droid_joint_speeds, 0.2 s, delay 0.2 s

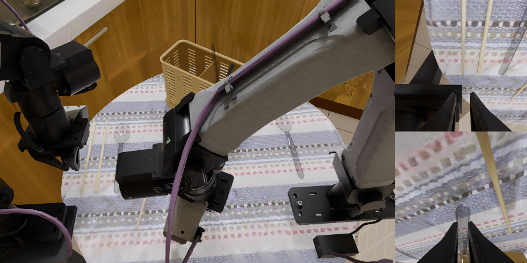R joints 90 102 57 -51 14 -63, 38 -47 40, 24 -10 -97, 43 90 1, 11. L joints -41 72 39 -65 6 -41, 95 204 79, -17 1 -98, 0 -100 -1, 15. Camera -191 -21 553, 59 -4 -80, -7 -100 0

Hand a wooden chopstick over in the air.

[0.23, -0.76, 0.30, -0.41, 0.44, 1.37, 1.00, -0.78, -0.26, -0.17, 0.30, -0.18, -0.67, 0.60]
